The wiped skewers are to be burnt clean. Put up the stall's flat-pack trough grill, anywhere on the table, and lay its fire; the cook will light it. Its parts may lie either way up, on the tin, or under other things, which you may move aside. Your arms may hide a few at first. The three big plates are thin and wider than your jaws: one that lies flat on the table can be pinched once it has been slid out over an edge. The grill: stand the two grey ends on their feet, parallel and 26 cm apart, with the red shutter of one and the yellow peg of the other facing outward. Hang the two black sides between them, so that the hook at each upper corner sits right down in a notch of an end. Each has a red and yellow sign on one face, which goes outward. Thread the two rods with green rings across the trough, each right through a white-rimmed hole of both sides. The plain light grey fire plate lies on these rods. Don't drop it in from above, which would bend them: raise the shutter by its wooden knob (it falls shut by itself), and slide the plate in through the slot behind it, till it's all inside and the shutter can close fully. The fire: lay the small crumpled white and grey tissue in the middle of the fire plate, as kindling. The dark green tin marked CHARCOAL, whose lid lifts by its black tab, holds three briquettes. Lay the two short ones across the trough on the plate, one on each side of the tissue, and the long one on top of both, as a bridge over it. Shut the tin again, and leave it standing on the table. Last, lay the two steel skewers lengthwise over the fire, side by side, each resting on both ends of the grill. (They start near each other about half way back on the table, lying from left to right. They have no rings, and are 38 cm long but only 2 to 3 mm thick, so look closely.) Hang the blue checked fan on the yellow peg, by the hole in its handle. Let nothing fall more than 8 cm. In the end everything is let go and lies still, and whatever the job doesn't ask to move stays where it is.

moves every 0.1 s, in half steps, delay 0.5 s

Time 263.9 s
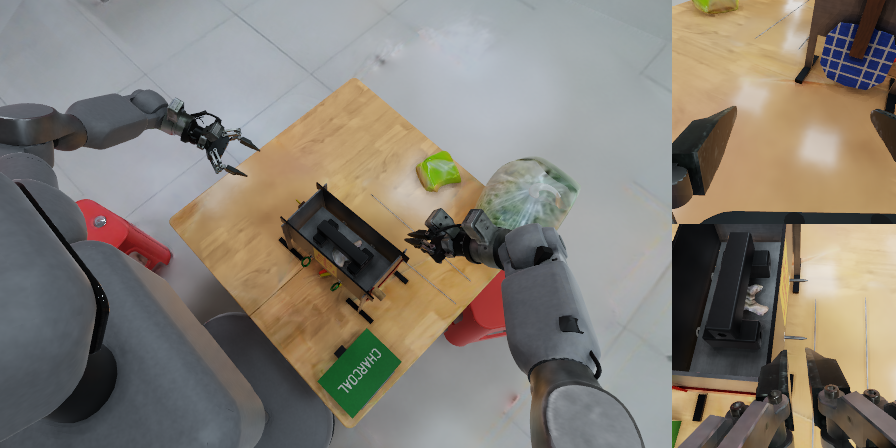C568 R542723333445575538556499583014e560616230 L444746396587539469469494405087e356658354

R500612497
R500592497
R500578497
R503554497e471554515
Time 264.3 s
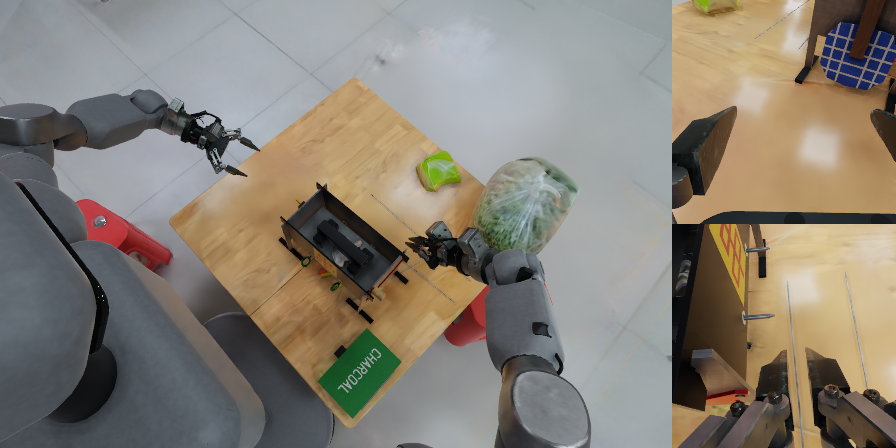C568 R546745338447571547566499575014e558634235 L444746396587539469469494405087e356658354

R501540499e477542510
R503518503
R501506501
hold
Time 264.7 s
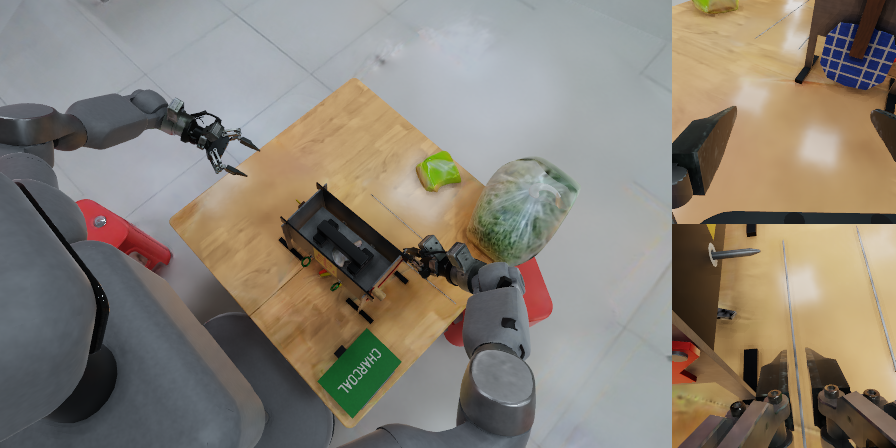C568 R546764338447571547567499575014e552649242 L444746396587539469469494405087e356658354

hold
hold
R500506500
R500514500
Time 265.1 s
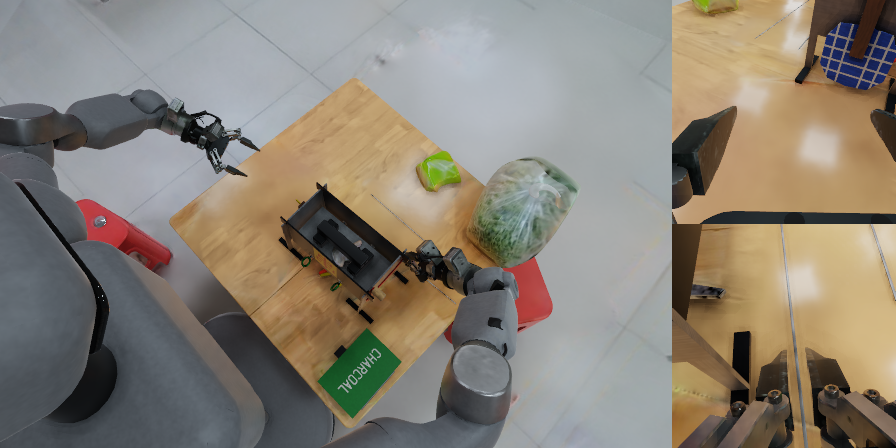C568 R546771337448571547567500574014e548656244 L444746396587539469469494405087e356658354

R497522500
R497522500
R499520499
R500518500
R500512500
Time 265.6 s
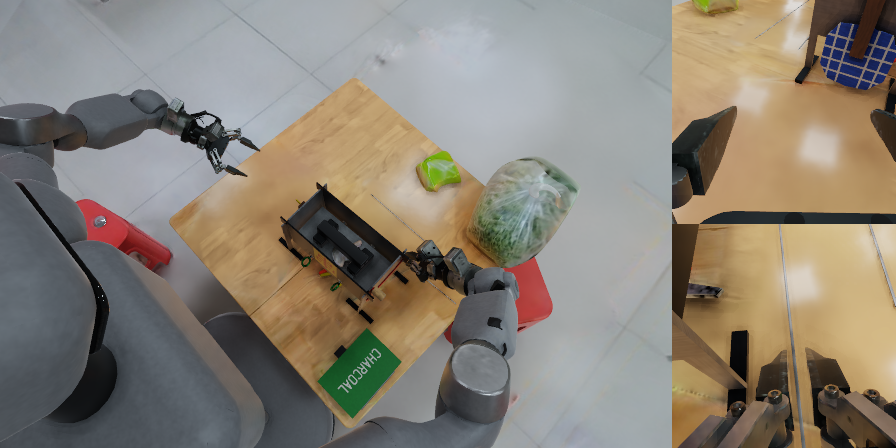C568 R546772337448571548567500574014e547657245 L444746396587539469469494405087e356658354

R499508499
R497508494497500500495
R497510494
R497508494497500500488
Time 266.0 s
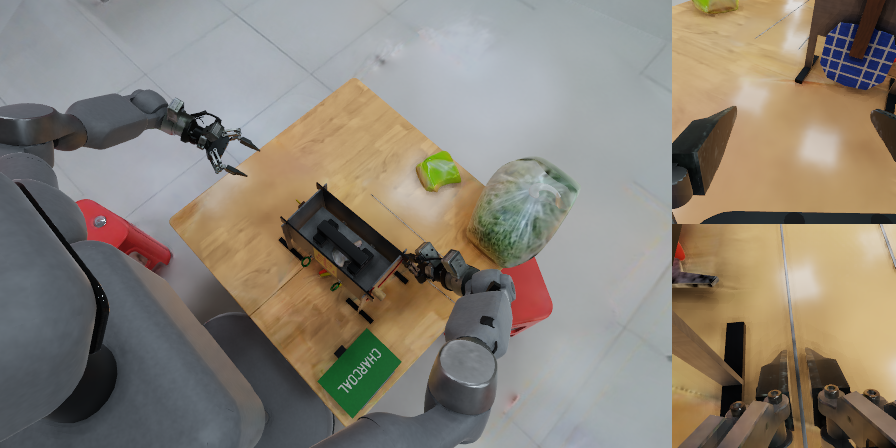C568 R546775338447571548567500574014e544660247 L444746396587539469469494405087e356658354

R496508493497500500491
R496506493
R499506493
R499506493
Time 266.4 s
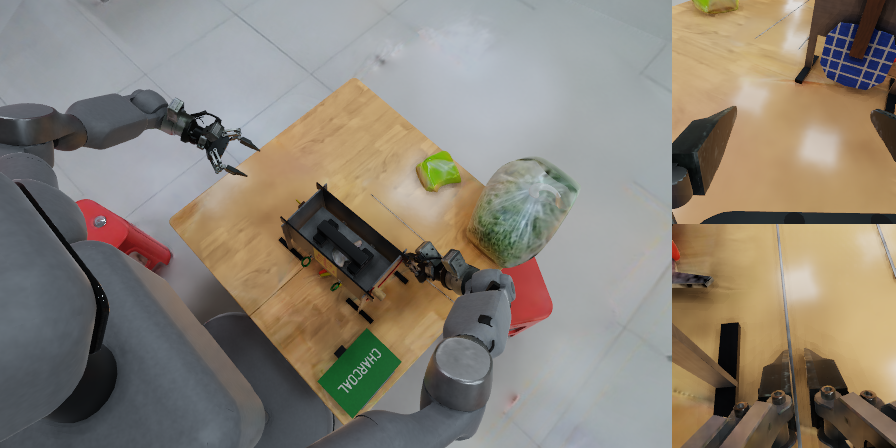C568 R546776338448570548567499574010e543661248 L444746396587539469469494405087e356658354

R499506493
R499472493
R497438494
R501442501
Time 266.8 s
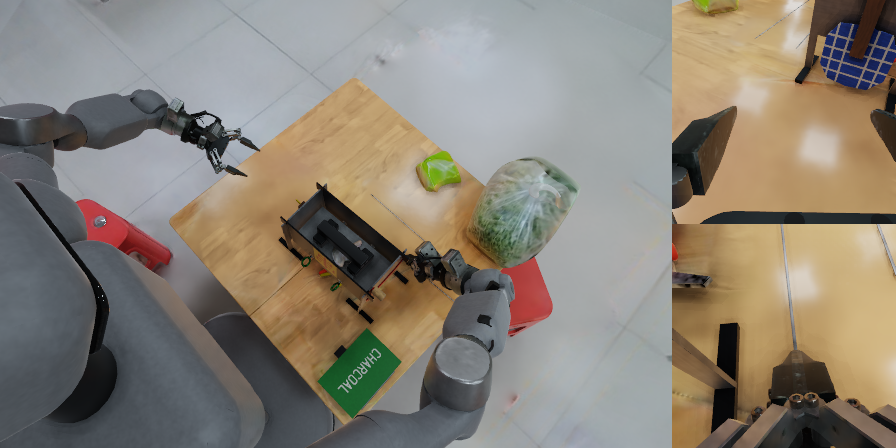C568 R546776338448570548567499574001e544661247 L444746396587539469469494405087e356658354

R504470507e512488484
R501496501e499506493
R503494506
R504496504
R504496504
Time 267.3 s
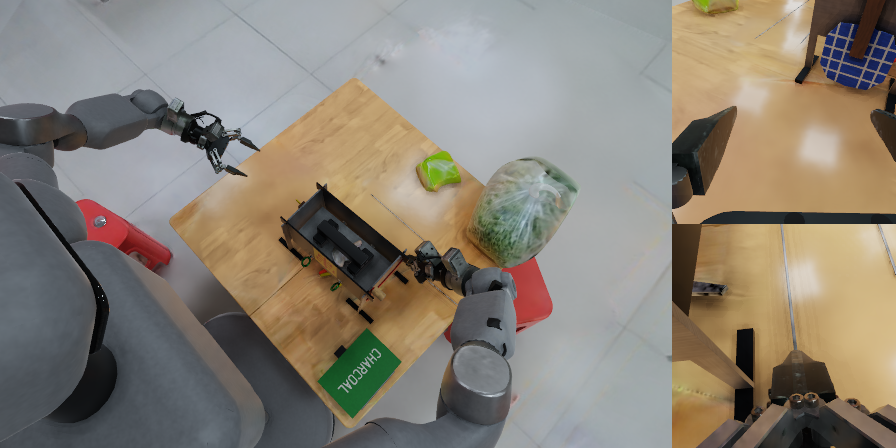C568 R545770337448571547567501574001e548656244 L444746396587539469469494405087e356658354

R504496502
R503496503
R503498503
hold
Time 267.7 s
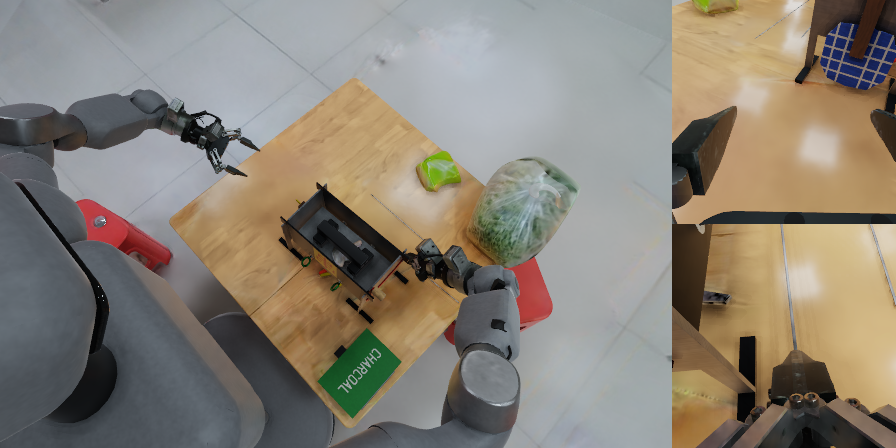C568 R545769337448571547567501574001e549654242 L444746396587539469469494405087e356658354

hold
R496500501
hold
hold
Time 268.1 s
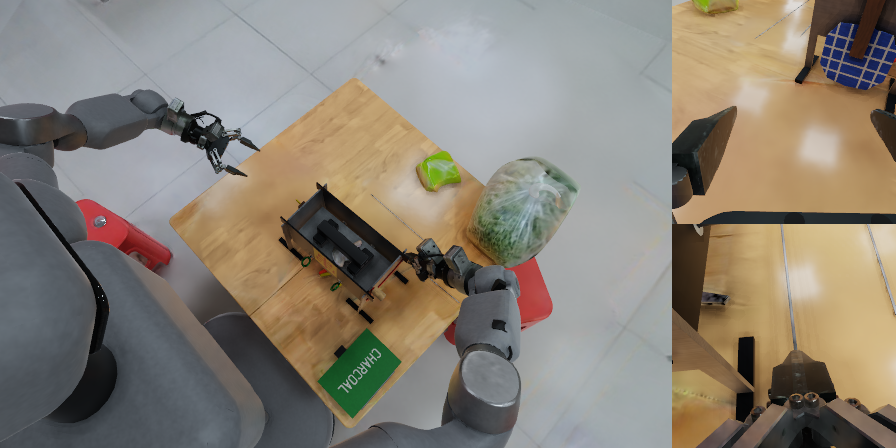C568 R546769337448571547567500574002e549654242 L444746396587539469469494405087e356658354

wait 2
R499464499
R499428499
R507392502
R506380500
R496376501
R490378501e526438442
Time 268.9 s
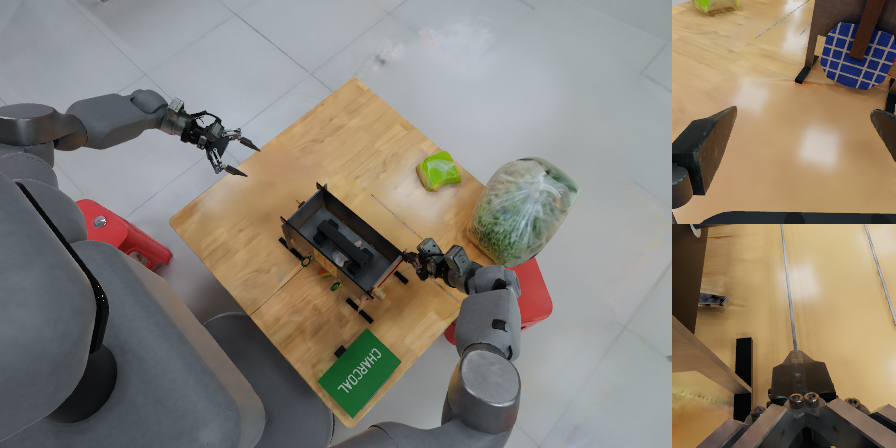C568 R545768337448571547567500574002e550653241 L444746396587539469469494405087e356658354

R480384502e520448444
R476388506
R467414503
R464436502
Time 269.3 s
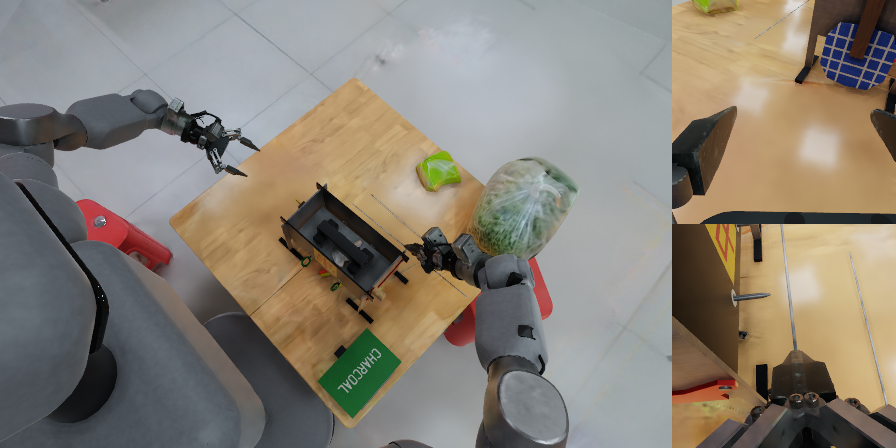C568 R545748337448571547567501574002e557640233 L444746396587539469469494405087e356658354

R457462501
R457476501
R455486500
R455486500
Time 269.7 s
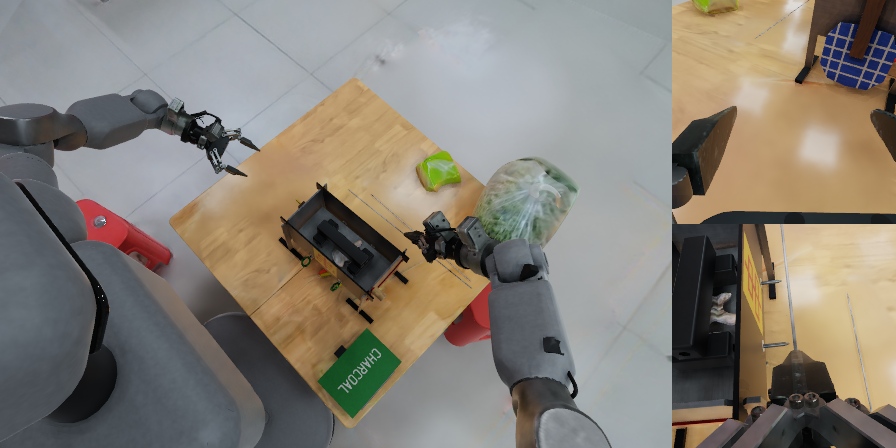C568 R541727337448571547567501574002e561629224 L444746396587539469469494405087e356658354

R456490499
R459492499e501508489
R462496499e501510489
R457496501
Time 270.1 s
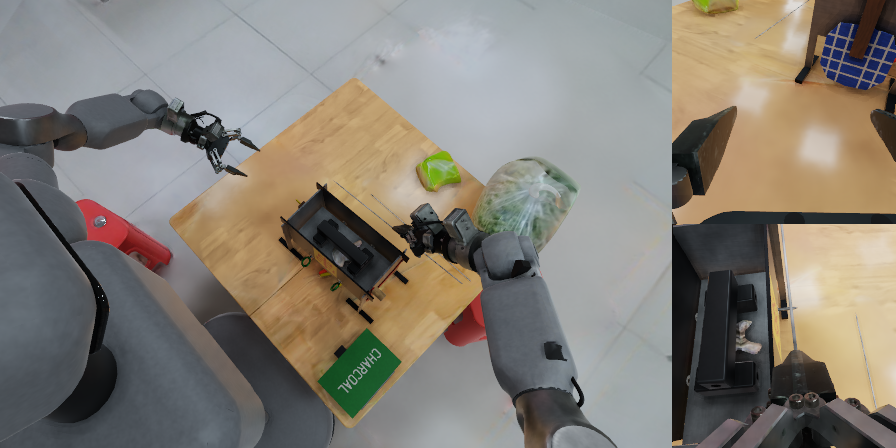C568 R532720338448571547567500574002e562625221 L444746396587539469469494405087e356658354

R452502497
R445504499
R449504497
R452502497
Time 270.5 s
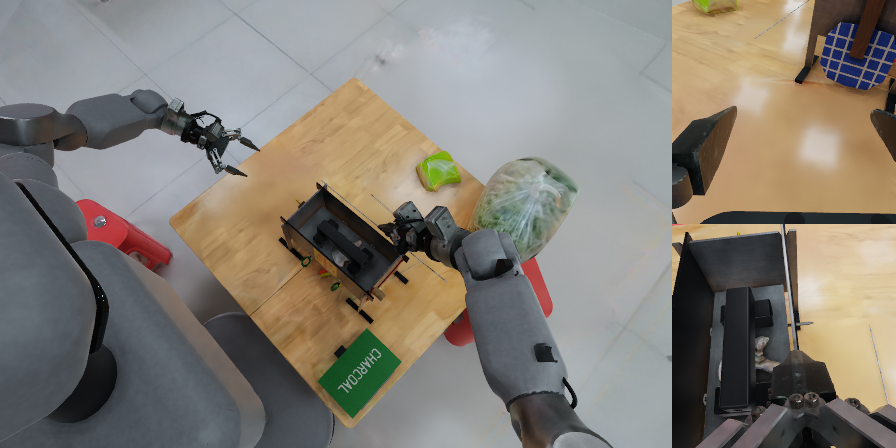C568 R524718338448571547567500574002e562625220 L444746396587539469469494405087e356658354

R459492499
R462486499
R476506500
R490530501
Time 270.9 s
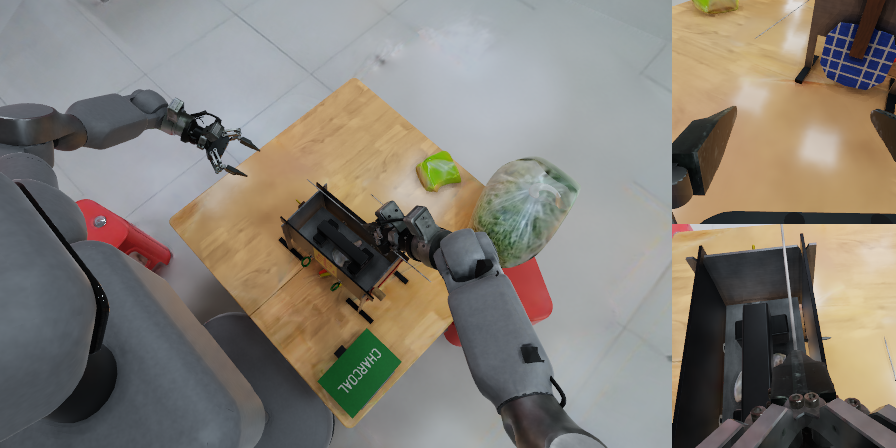C568 R515719338448571547567500574002e562626219 L444746396587539469469494405087e356658354

R499548499e496532504
R502554496e494536503
R500540497
R500530500
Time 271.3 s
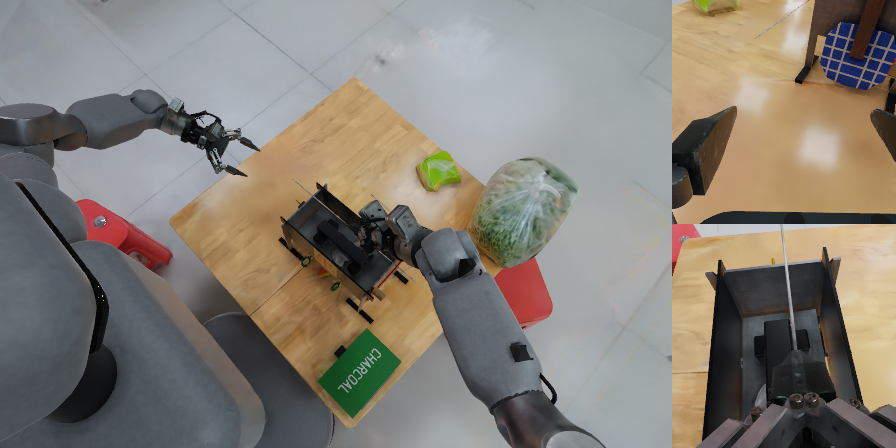C568 R507718338448571547567500574002e561627220 L444746396587539469469494405087e356658354

R501516501
R501508499
R501504499500502500514
R501506499500502500511
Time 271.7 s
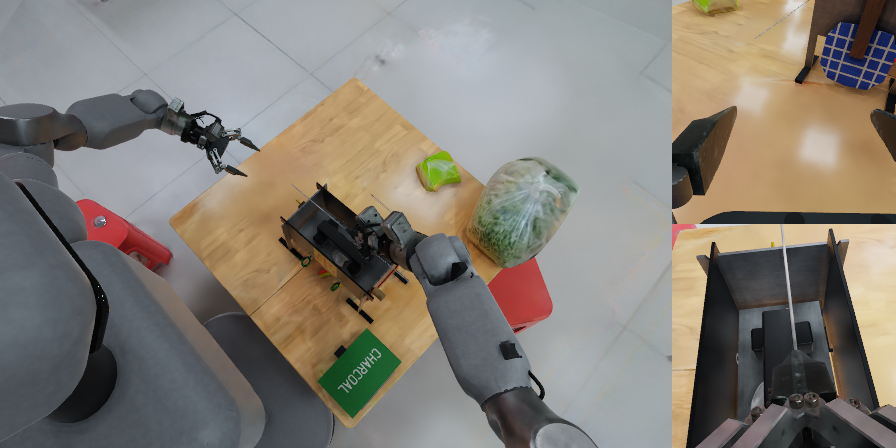C568 R506725338448571547567500574002e561632221 L444746396587539469469494405087e356658354

R502506496500500500508
R503504497
R503504497
hold
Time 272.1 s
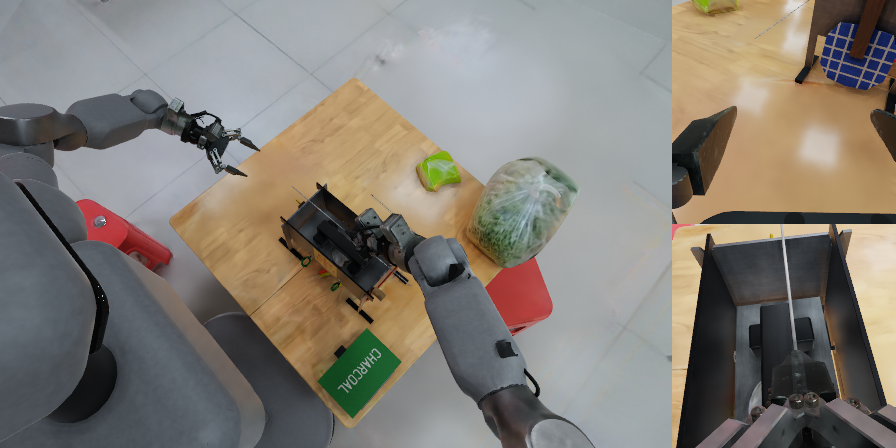C568 R506728339448571547567500574002e561633222 L444746396587539469469494405087e356658354

hold
hold
hold
hold
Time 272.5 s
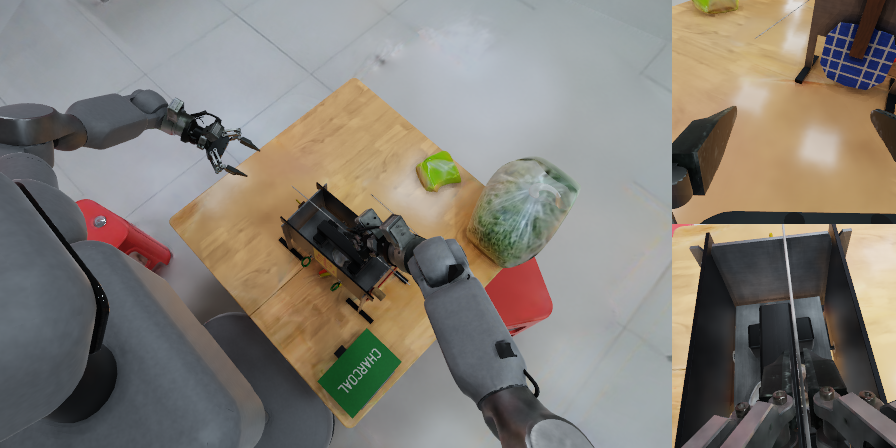C568 R506728339448571548567500574011e561633222 L444746396587539469469494405087e356658354

R504466502
R508434503499502499500
R553438520496502487500
R590464532491502478500
R607502538490504477500
R600526536491504478500e495496545
R579546525491504481500e494512541
R561550523494504487500
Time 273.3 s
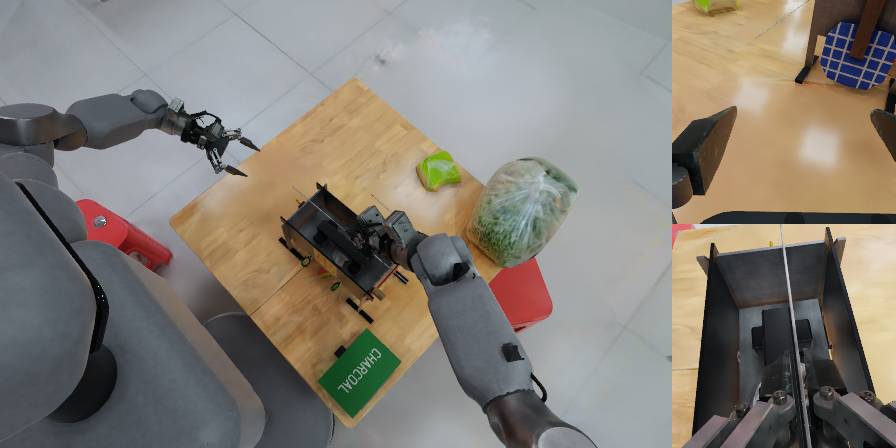C568 R509722338449573546568500574011e561630221 L444746396587539469469494405087e356658354

R542542516495502491500
R535536512493502493500
R532532512496500493500
R535536512496500493500
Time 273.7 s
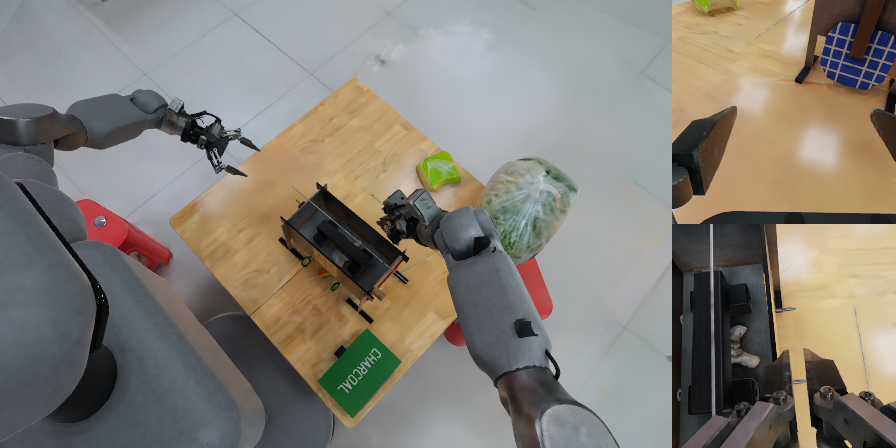C568 R528724344462583542569495572011e561626227 L444746396587539469469494405087e356658354

R533536510495502494500
R529532511496502493500
R535548512495502491500
R542568514493502490500
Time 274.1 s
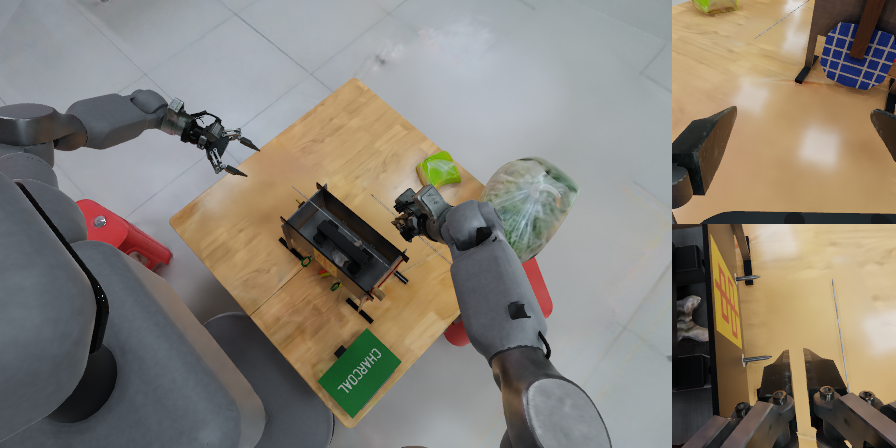C568 R537732347469586539570493571011e559628234 L444746396587539469469494405087e356658354

R538574512495500491500
R533568510496500493500
R528556507496502496500
R519544507496502496500e482534522
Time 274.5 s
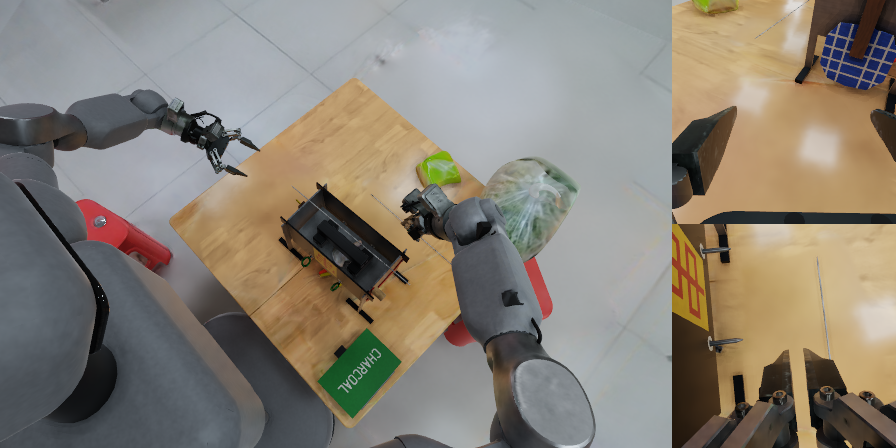C568 R545739349474589537570491571011e558631239 L444746396587539469469494405087e356658354

R524550508496502493500
R526560514497502494500
R528562513496502496500
R528560507495502494500
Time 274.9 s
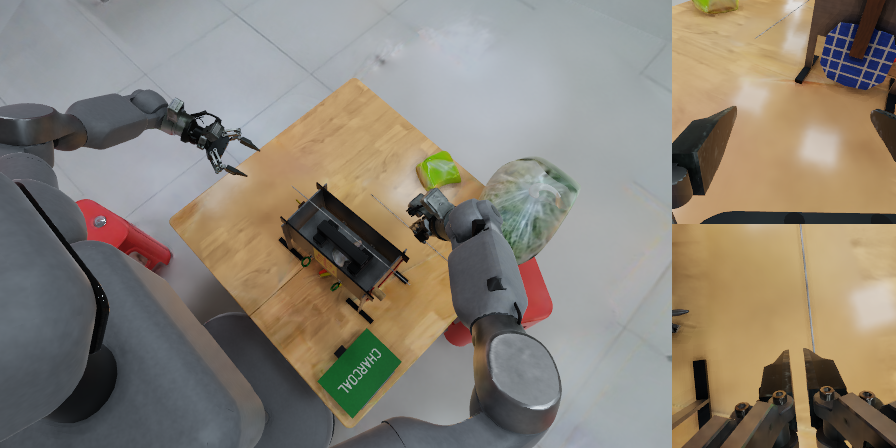C568 R552752351480592535570489571011e554637246 L444746396587539469469494405087e356658354

R522546507497500494500
R512532505
R507516502
R501506501
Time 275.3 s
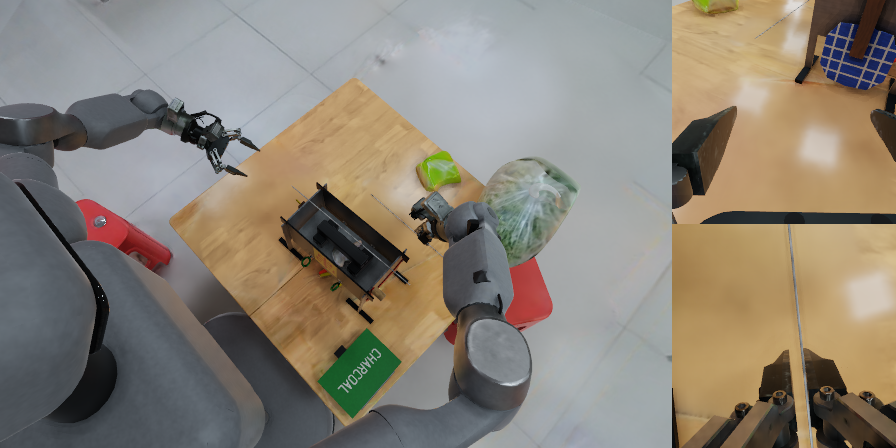C568 R557761352483593533570487570011e550643251 L444746396587539469469494405087e356658354

hold
R497500503
R497498503
hold
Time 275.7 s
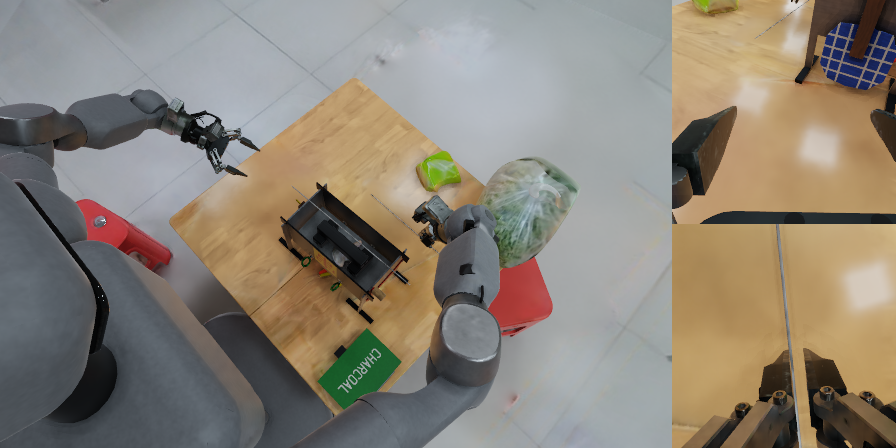C568 R562771353487594531570487570011e544649258 L444746396587539469469494405087e356658354

hold
R497506503
R497514503
R497520503
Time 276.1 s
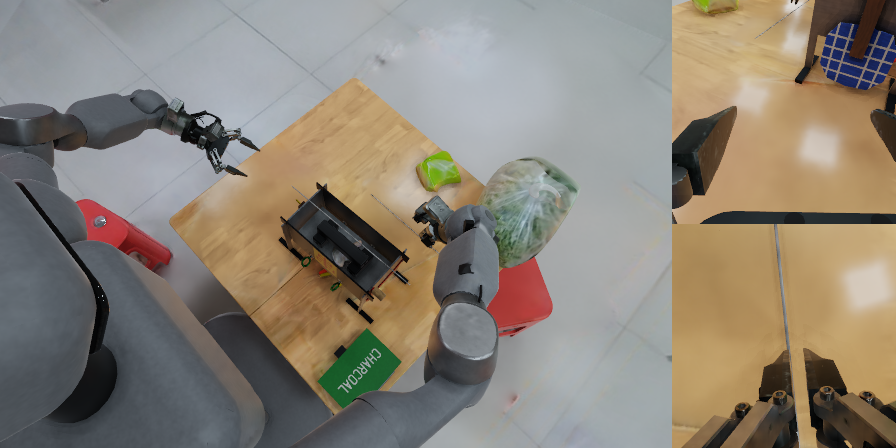C568 R562771353487594531570487570011e543650258 L444746396587539469469494405087e356658354

R499522501
R500520500
R500518497
R500512497
R501508499
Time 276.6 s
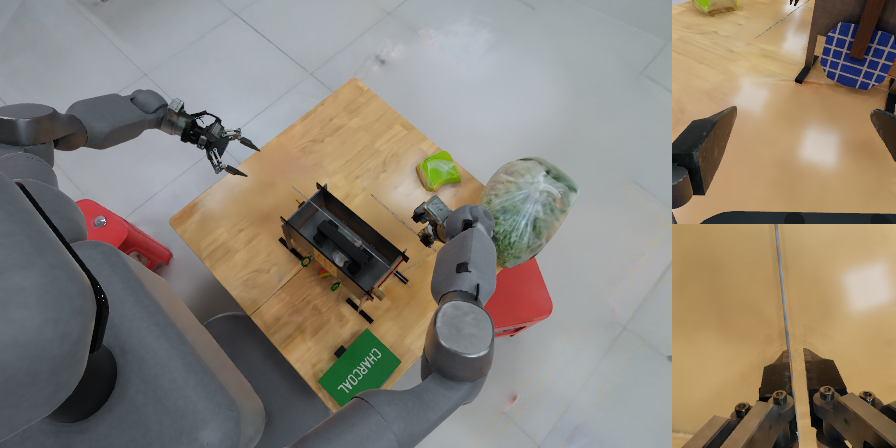C568 R561772354486594531570487570011e542651259 L444746396587539469469494405087e356658354

R500508497
R499510496
R497510494499502499489
R497510494499502499489
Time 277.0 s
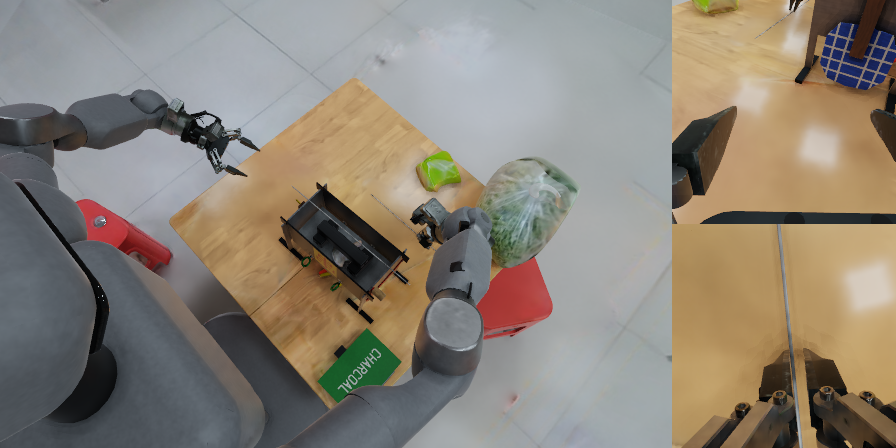C568 R561775354486594531570487570011e540654261 L444746396587539469469494405087e356658354

R497508494497500500494
R499506493
R500504494
R500504494
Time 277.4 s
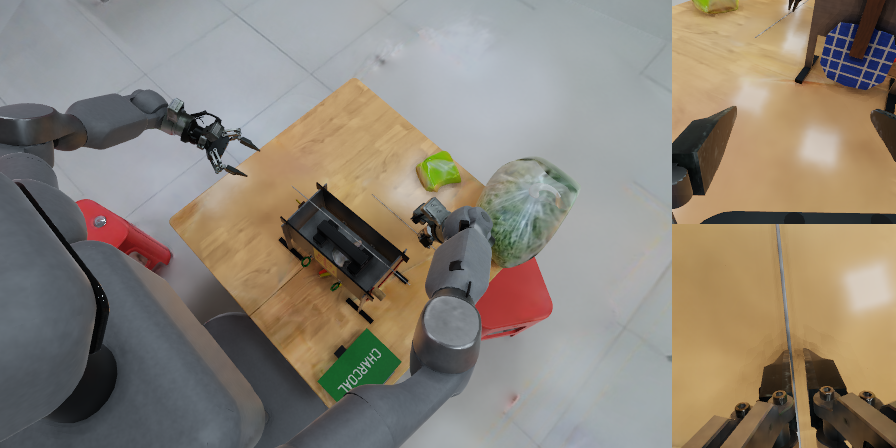C568 R562776355487594531570486570009e539654262 L444746396587539469469494405087e356658354

R499472496
R499438496
R504442504e534472469
R507468510e514492485
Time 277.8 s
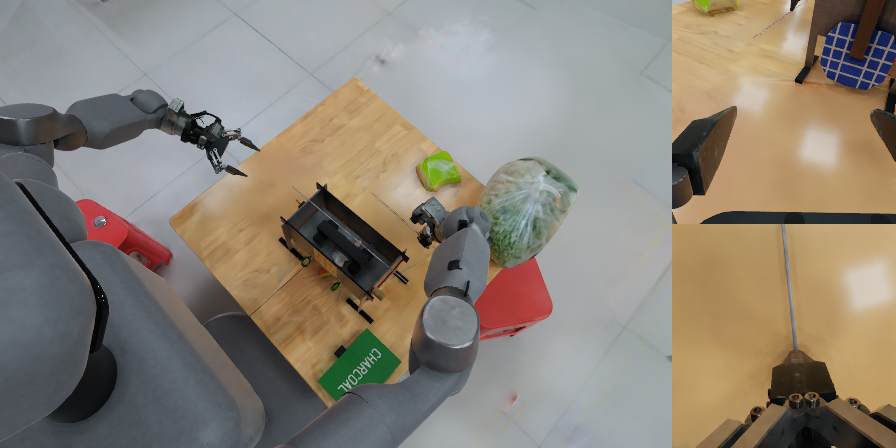C568 R561776355487594531570487570002e539654261 L444746396587539469469494405087e356658354

R495492510
R498496504
R500496506
R500496506
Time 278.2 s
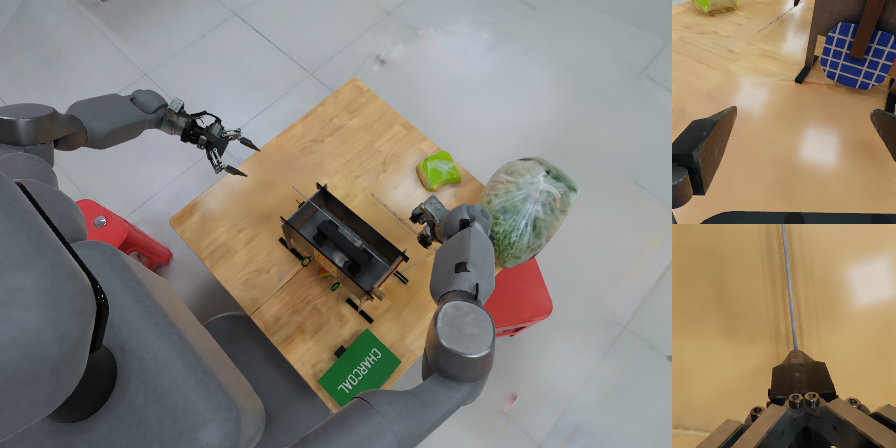C568 R561771353488595529570488571002e543650259 L444746396587539469469494405087e356658354

R501496504
R500496503
R500496503
hold
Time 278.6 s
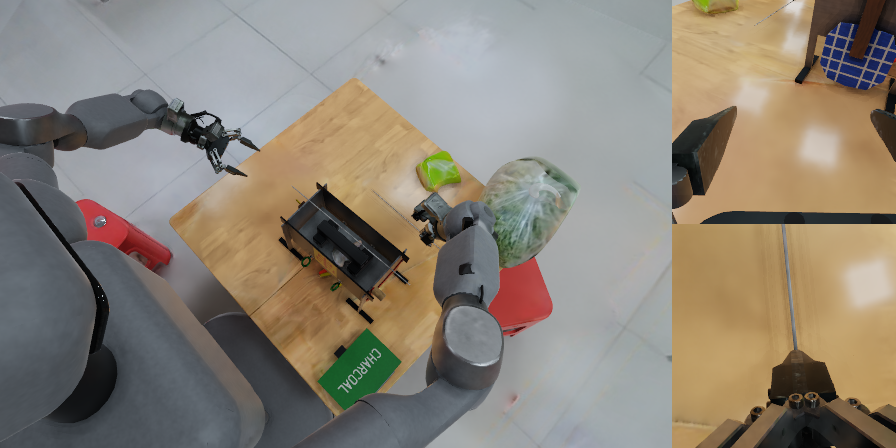C568 R561769354487595530570487570002e544650257 L444746396587539469469494405087e356658354

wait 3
R483470493
R467442487
R450412486
R440400484503496500499
R434396484503494500499
R434398481
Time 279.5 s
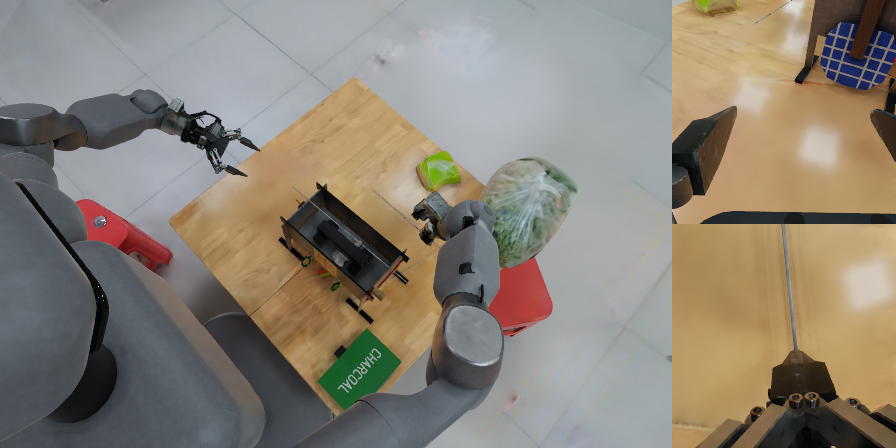C568 R561768354487595530570487570002e545648256 L444746396587539469469494405087e356658354

R436400480
R436400480
R441410483501496501499
R447418486
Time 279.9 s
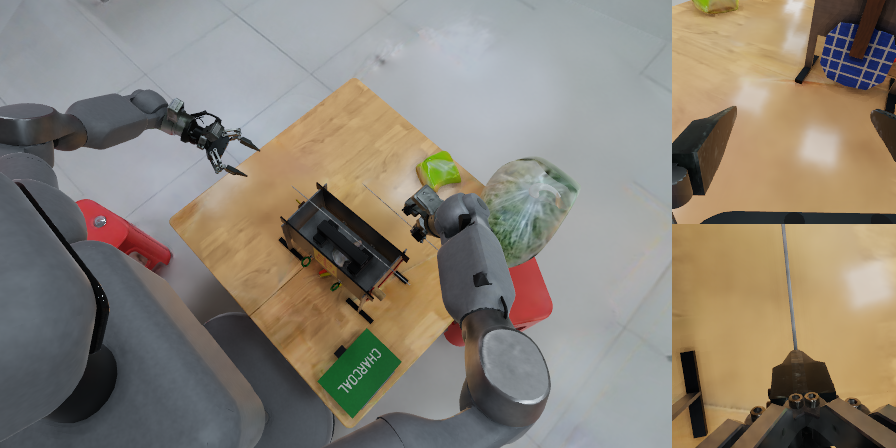C568 R552752350488595530570487570002e553638247 L444746396587539469469494405087e356658354

R455438486
R458454486
R456472484e503460497
R453482483501496499499e500456503
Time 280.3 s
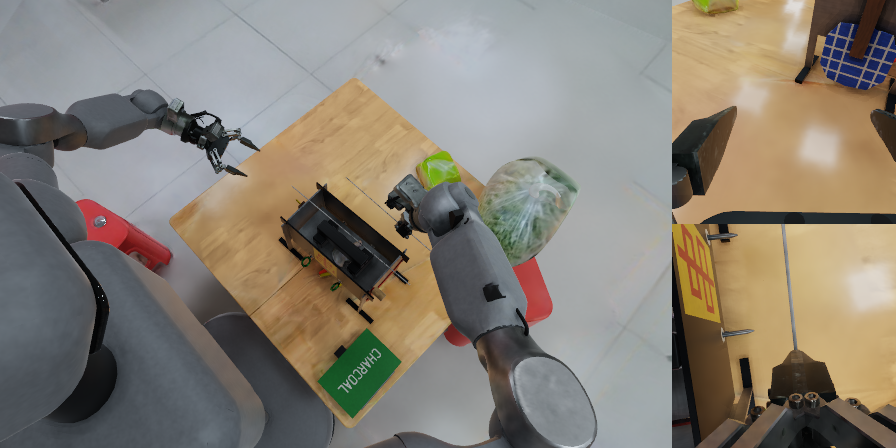C568 R539733346487595530569487571002e558628239 L444746396587539469469494405087e356658354

R453488478500494497499
R443492476
R449498479e492448518
R457504479e490454519
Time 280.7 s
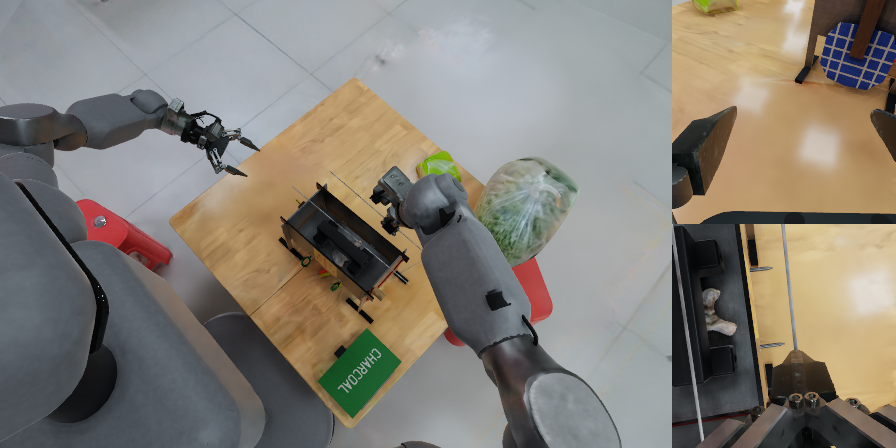C568 R530721343486594530569488571002e559622235 L444746396587539469469494405087e356658354

R464506481
R461506481
R452508479499496499499e490474519
R447508477e487468525
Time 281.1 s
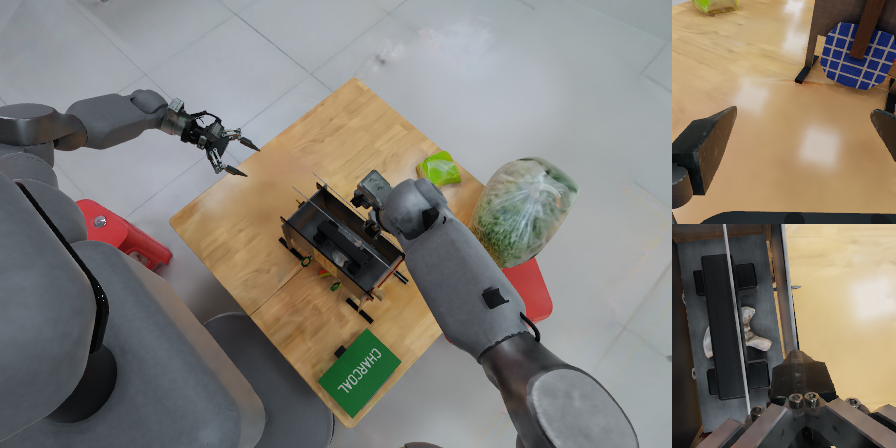C568 R519718340485594531569487572002e559615236 L444746396587539469469494405087e356658354

R456516481
R468524486
R482536489e490490525
R490544492e487484530
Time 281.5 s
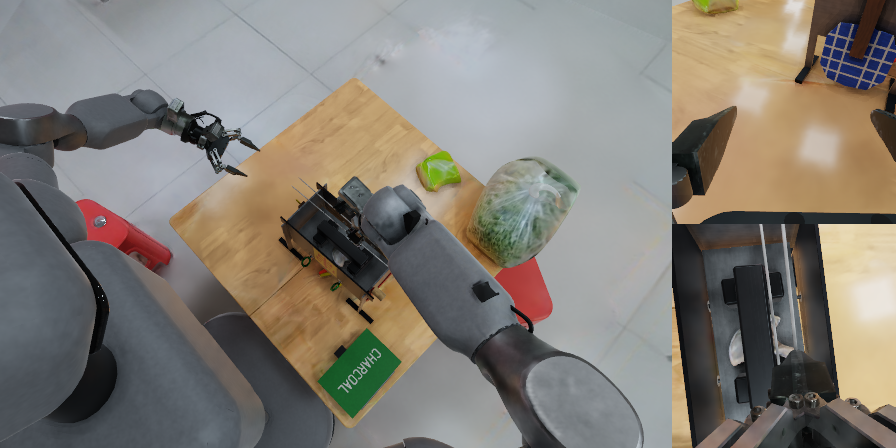C568 R511719337486594531568487572002e558609239 L444746396587539469469494405087e356658354

R506538495
R507530496
R501518499e491486517
R500510497e491482514
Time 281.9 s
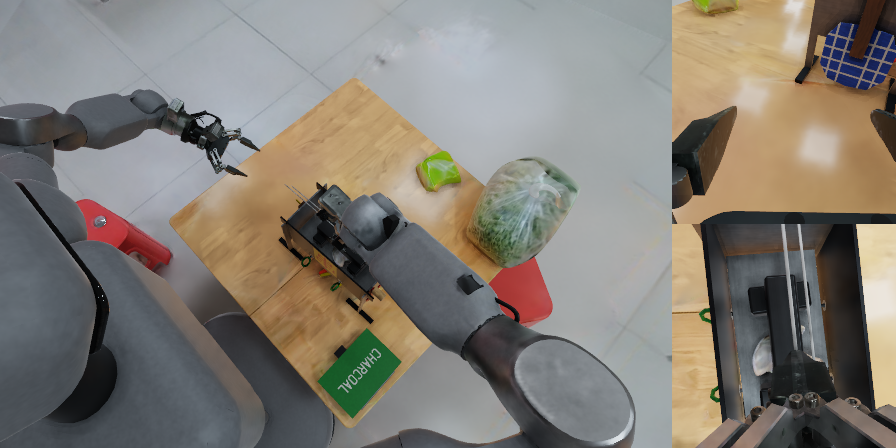C568 R504722334486594531567486573002e556607243 L444746396587539469469494405087e356658354

R506502500499498499514
R503502500500500500511
R503502500500500500509e489478512
Re491480511
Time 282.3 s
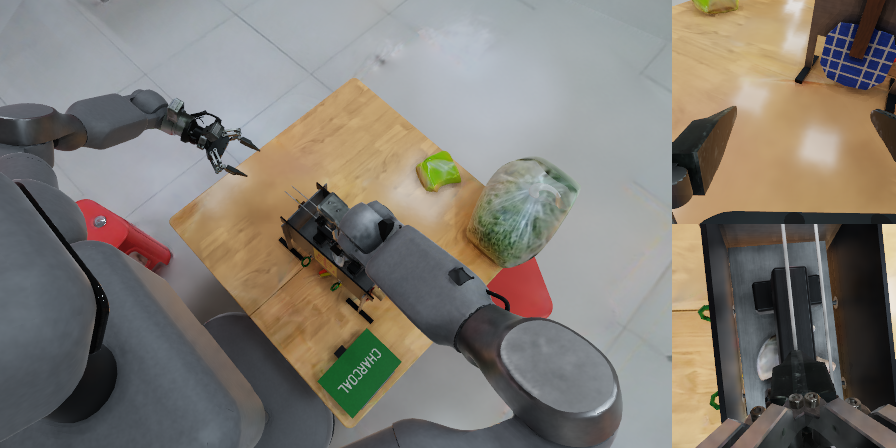C568 R503728334486594530567487573002e555605247 L444746396587539469469494405087e356658354

R504502499
hold
hold
hold
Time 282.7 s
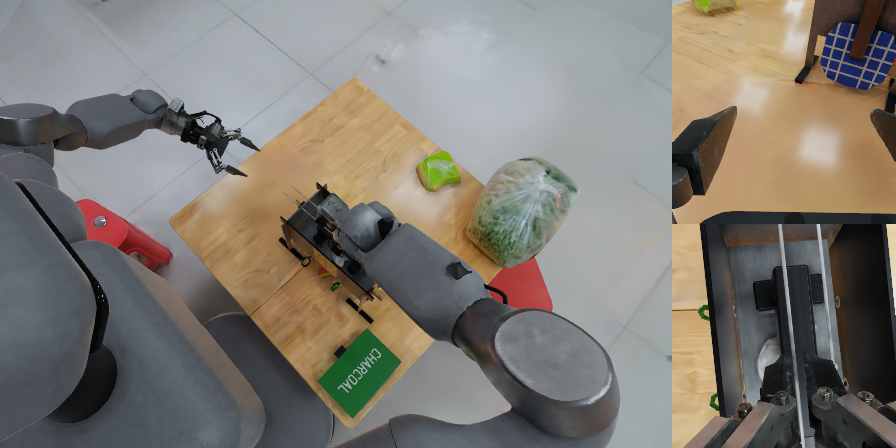C568 R503728334485594530567487573011e554603248 L444746396587539469469494405087e356658354

hold
hold
hold
hold
